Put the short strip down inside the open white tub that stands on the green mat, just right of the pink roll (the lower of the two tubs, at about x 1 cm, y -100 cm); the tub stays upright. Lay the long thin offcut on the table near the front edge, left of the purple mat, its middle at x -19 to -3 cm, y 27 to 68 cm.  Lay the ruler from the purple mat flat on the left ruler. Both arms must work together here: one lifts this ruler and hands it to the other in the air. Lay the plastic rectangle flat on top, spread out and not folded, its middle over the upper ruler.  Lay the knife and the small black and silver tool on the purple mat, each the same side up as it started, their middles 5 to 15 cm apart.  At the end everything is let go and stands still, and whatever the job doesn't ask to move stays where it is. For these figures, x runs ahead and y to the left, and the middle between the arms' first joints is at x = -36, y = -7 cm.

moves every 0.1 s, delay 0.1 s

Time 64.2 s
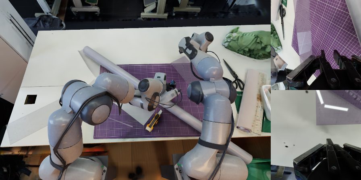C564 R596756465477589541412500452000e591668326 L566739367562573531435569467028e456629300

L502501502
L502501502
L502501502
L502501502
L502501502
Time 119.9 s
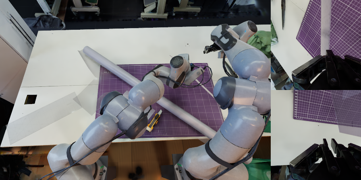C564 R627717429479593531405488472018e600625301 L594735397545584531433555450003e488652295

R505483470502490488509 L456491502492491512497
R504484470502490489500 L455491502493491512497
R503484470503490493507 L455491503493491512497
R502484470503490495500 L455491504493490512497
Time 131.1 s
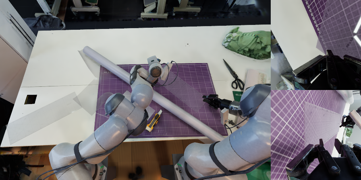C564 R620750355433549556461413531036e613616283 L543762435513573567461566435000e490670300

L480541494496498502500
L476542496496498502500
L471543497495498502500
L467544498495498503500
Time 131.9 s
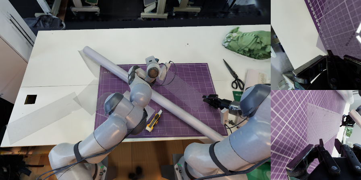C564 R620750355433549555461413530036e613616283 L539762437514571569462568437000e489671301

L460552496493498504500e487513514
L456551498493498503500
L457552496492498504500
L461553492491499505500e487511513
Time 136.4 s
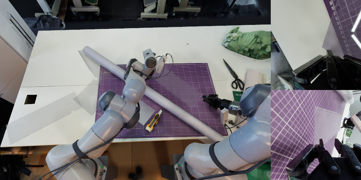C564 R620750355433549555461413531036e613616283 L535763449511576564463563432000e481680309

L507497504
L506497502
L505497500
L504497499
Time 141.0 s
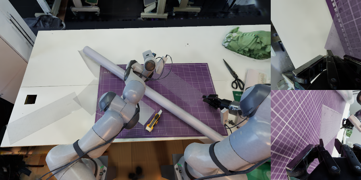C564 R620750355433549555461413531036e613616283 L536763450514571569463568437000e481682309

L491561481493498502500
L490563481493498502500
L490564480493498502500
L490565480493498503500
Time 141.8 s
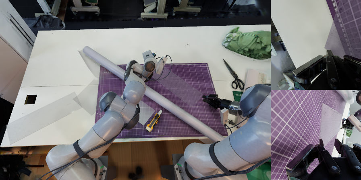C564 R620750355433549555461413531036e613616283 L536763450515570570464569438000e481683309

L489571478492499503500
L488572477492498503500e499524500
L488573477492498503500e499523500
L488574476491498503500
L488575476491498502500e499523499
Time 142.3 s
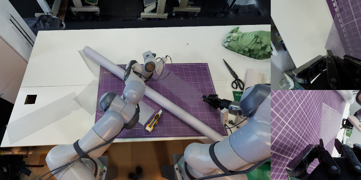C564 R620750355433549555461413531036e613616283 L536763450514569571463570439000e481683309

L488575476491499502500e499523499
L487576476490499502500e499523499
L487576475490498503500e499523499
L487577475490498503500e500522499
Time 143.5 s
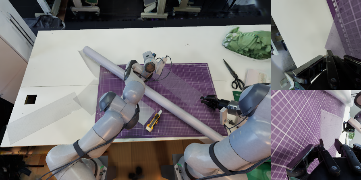C564 R616752353429550550465414537036e612617284 L537763450515569571464570439000e480683309

R497513499498498503500 L487578475490498503500
R499514500499498502500 L487578475490498503500
R500514502 L487578475490498503500
R501515503 L487578475490498503500
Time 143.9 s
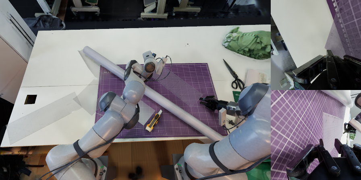C564 R615754352428550549466414539036e613617285 L537763450515569571464570439000e480683309

R501516504 L487578475490498503500
R502514505 L487578475490498503500
R502512505 L487578475490498503500
R502510506 L487578475490498503500
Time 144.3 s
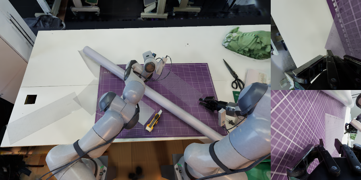C564 R615756351428550548467414539036e613618286 L537763450515569571464570439000e480683309

R502509506 L487578475490498503500
R502509506 L487578475490498503500
R502509505 L487578475490498503500
R501508505 L487578475490498503500
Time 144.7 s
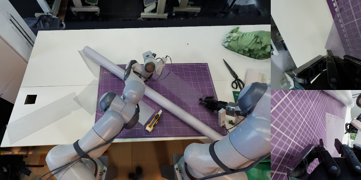C564 R615756352428550548467414539036e614619287 L537763450515569571464570439000e480683309

R500507503 L487578475490498503500
R500504502 L487578475490498503500
L487578475490498503500
R502498500 L487578475490498503500
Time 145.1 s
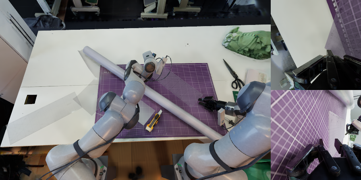C564 R615758353427549547466414538036e615621289 L537763450515569571464570439000e480683309

R502498499 L487578475490498503500
R502498499 L487578475490498503500
R501498499 L487578475490498503500
L487578475490498503500
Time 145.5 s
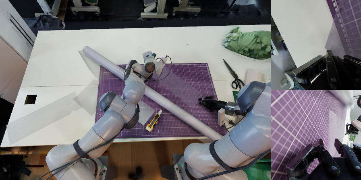C564 R615758353427549547466414538036e615621289 L537763450515569571464570439000e480683309

L487578475490498503500
L487578475490498503500
L487578475490498503500
R498498501 L487578475490498503500
R496497503 L487578475490498503500
R495497504 L487578475490498503500
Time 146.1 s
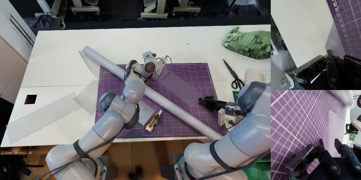C564 R615758353427549547466414537036e616621289 L537763450515569571464570439000e480683309

R494496505 L487578475490498503500
R493497506 L487578475490498503500
R493497506 L487578475490498503500
R492497506 L487578475490498503500
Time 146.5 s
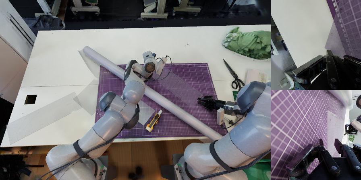C564 R613758354426548547467413537036e615621289 L537763450515569571464570439000e480683309

R492497506 L487578475490498503500
R491498506 L487578475490498503500
R491498506 L487578475490498503500
R490498506 L487578475490498503500
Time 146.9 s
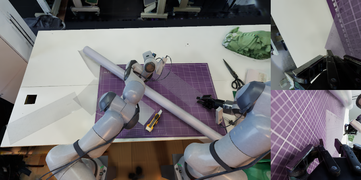C564 R612758356426548548467413536036e615621289 L537763450515569571464570439000e480683309

R490498505 L487578475490498503500
R489498505 L487578475490498503500
R489498505 L487578475490498503500
R489498505 L487578475490498503500
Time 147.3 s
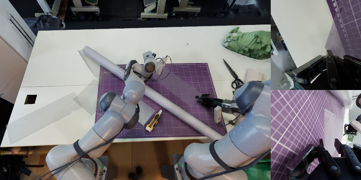C564 R610758358426548548467413536036e614621290 L537763450515569571464570439000e480683309

R489498504 L487578475490498503500
R491497502 L487578475490498503500
R493497501 L487578475490498503500
R494491501500502501500 L487578475490498503500
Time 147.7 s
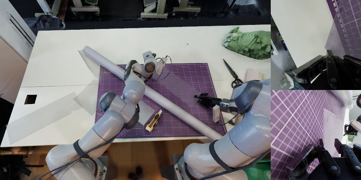C564 R608758359426548547466413536036e614621290 L537763450515569571464571439000e480683309

R494487501502502503500 L487578475490498503500
R494482502504502505500 L487578475490498503500
R494477502506502507500 L487578475490498503500
R494474502508502508500 L487578475490498503500
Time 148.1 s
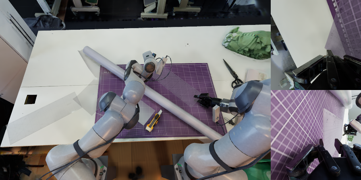C564 R608757359426546549469412535036e614621290 L537763450515569571464571439000e480683309

R494472502508501508500 L487578475490498503500
R494472502508501508500 L487578474489499503500
R494473503508501508500 L487578474489499503500
R495473503508501508500 L487578474489499503500
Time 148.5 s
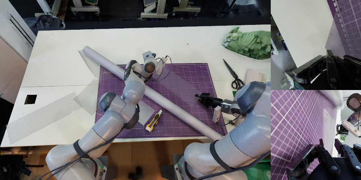C564 R607752359423537552475408529036e616621289 L537763450515569571464571439000e480683309

R495474504508502508500 L487578474489498503500
R496474504508502508500 L487578474489498503500
R496475504508502508500 L487578474489498504500
R496480503506501506500 L487579474489499504500
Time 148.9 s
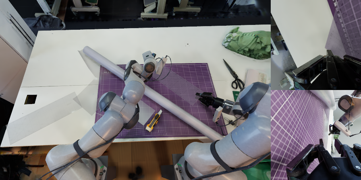C564 R607746360421528555482404523036e617621288 L536763451515568571464571439000e480683309

R496486502504501504500 L487579474489499504500
R496491502503501503500 L487579474489499504500
R496492502502501503500 L487579474489498504500
R496492502502501503500 L487579474489498504500
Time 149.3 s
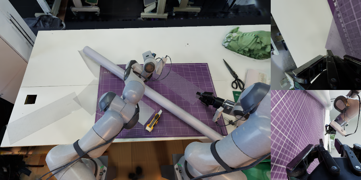C564 R607744360421525555483404520036e617621287 L536763451515568571464571439000e480683309

R496493502502501502500 L487579474489498504500
R497495501 L487578474489498504500
R497496500 L487578474489498504500
R498497500 L487578474489498503500
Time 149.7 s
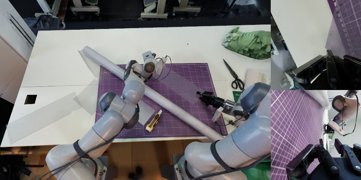C564 R606743360421523557485403519036e618621287 L536763451515568571464571440000e480683309

R498498500 L487578474489498503500
L487578474489498504500
L487578474489498503500
R499499500499499500464 L487579474489498503500
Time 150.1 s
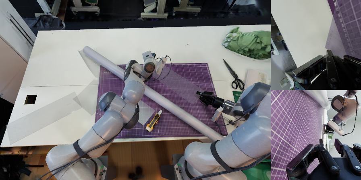C564 R606743360421523557486403519036e618621287 L536763451515568571464571440000e480683309

R499499500499499500464 L487579474489498503500
R499499500499499500464 L487579474489498504500
R499499500499499500481 L487579473489498504500
R499500499499500500495 L487579473489498504500
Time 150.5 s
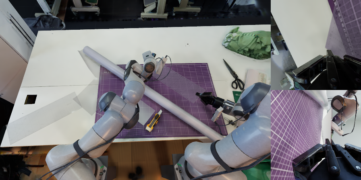C564 R606742361421522557486403518005e617621287 L536763451515568571464571440000e480683309

R500502499499500499495 L487579473489498504500
R500503499499500500495 L487579473489498504500
R500503499 L487579473489498504500
R500503499 L487579473489498504500
R500503499 L487579473489498504500
R500503499 L487579473489498504500
R500503499 L487579473489498504500
R500503499 L487579473489498504500
R500503499 L487579473489498504500
R500503499 L487579473489498504500
R500503499 L487579473489498504500
R500503499 L487579473489498504500
R500503499 L487579473489498504500
R500502500 L487579473489498504500
R500502500 L487564477489498504500
R500502500 L487548480489498504500
R500502500 L487533484489498504500
R500502500 L487518487489498504500
R501502500 L486502489490499503500
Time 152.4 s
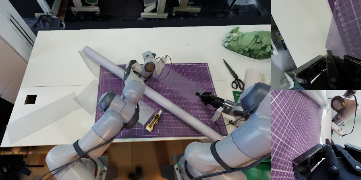C564 R605742360421522557486403518005e617621287 L536763450514570570464569438000e480681309

R502502501 L486487492491500502500
R502502501 L483472491493502499514
R502501501 L481459490494503496505
R501494502498500499495 L478452486495503494509
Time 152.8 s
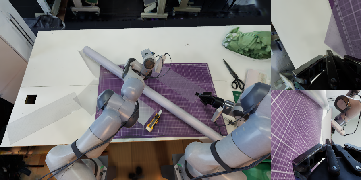C564 R605742360421522557486403518005e617621287 L532757449513574566465566433013e478672309

R500486503497500498495 L476450483496504492500
R498477505496500497495 L477453480496504492508
R497469506496500497495 L478456479496504492505
R495464505495500495495 L482459478496504491509
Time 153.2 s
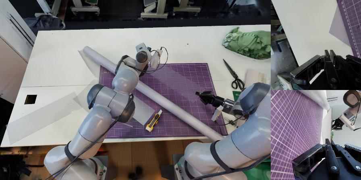C564 R605740362421524556486403522005e614618285 L525743446520575563469566432014e472655309

R493461503495500494495 L484461478497504491505
R492459502494500494495 L487463477497505489507
R490457502494500493495 L489463476497505487500
R489456502494500493495 L491464475497505486506
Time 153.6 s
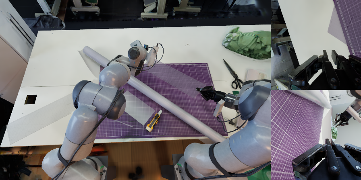C564 R603730365422532554481406528005e607612279 L522732439529575560472566431021e461641307

R488456503494500492495 L491463474497504486500
R488456503494500492495 L492465474497504485506
R488456503494500492495 L494466475497503485500
R487457504494499493495 L494467476497503485506
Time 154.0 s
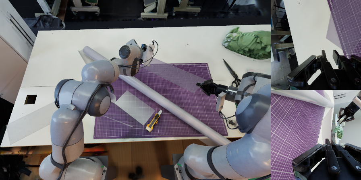C564 R600719369425541552474410534005e598606269 L522723430543572555478567429027e448632305

R487458505494499493495 L493468478497502485500
R486460506494499493495 L493468480498502485506
R485462507494499493495 L492467481498502485500
R485462509493499493495 L492466483498502484506
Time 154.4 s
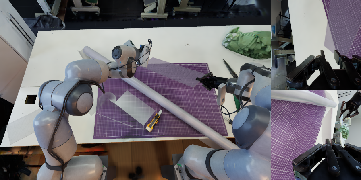C564 R596708372429549550469414541005e592603260 L522716421554568549483566427033e434628303

R485462511493499493495 L491464484498501484500
R485462513493499493495 L491464486498501483506e452500494
R485463513493498493495 L492464488498501483500
R486464513493498494495 L494463489498501482505
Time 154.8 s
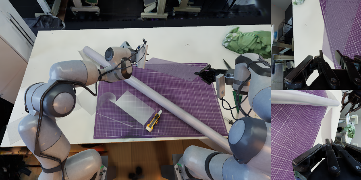C564 R591698376433558546464420547005e587601254 L522708412564563545488565425039e422626300

R486465513493498494495 L495462490498501482500
R487465513493500496495 L494462493497501481506
R487465513494501497495 L492463495497501480500
R488466513494503499495 L493465499497501480506
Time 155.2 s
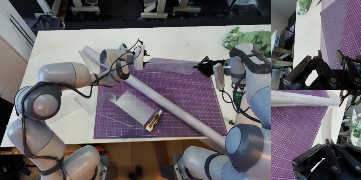C564 R586689380436564543461425554005e584601251 L523702403572557540493563423045e412627298

R488465513494503499495 L495466502498501479500
R490465511494503499495 L498468505498501481500
R491466511495503499495 L500469507499500482500
R495467509495504500495 L502471509499499483500
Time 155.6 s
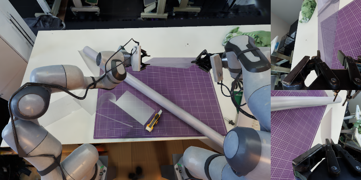C564 R583682384439568541464430561005e583601250 L525699399580549535498561420048e403632299

R498468507496504501495 L503472510499499484500
R502469504496504501495 L504474513499498485500
R505469502496505501495 L505476516500498485500
R506469500495505502495 L506478518500497485500
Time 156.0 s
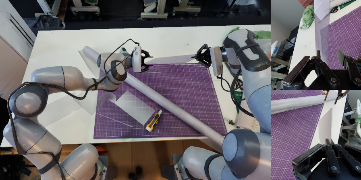C564 R582675387442569543469433567005e582601249 L530698395584544531500558419048e400638302

R507470498495505502495 L508480520500497485500
R508471497495504502495 L509481523500497485500
R508471496495504503495 L509481525499497485500
R509471496495504503495 L508480528499496485505
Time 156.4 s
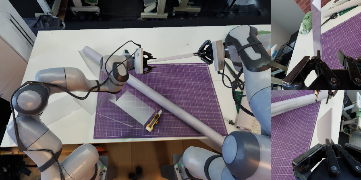C564 R584670388444570544477436573005e582601248 L535699393588538528502557418048e399644306

R510470495495504503495 L507480530500496484505
R511470495495504503495 L501479531500495486505
R511470494495503503495 L495479532501495488500
R511470494495503502495 L489479532501494491500
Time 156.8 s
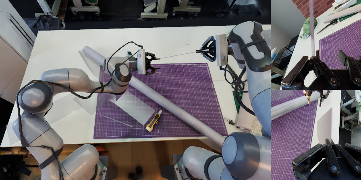C564 R586664389446571545484439577005e582601247 L540699392591533526504555416053e399650309

R511470494495504502495 L487478532502494492500
R509476494497502502495 L486478531502494493500
R506481494 L486478530502494493500
R504487493 L488482525501495494500
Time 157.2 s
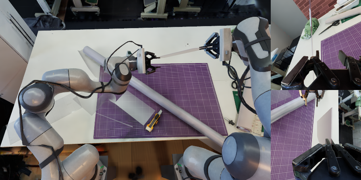C564 R588660389447571546490441580005e581601247 L539697396591530529508556417053e398652310

R503489493499497500495 L491489516500497495500
R503490493499497500495 L494496507499499497500
R503490493499497500495
R503490494 L501501497
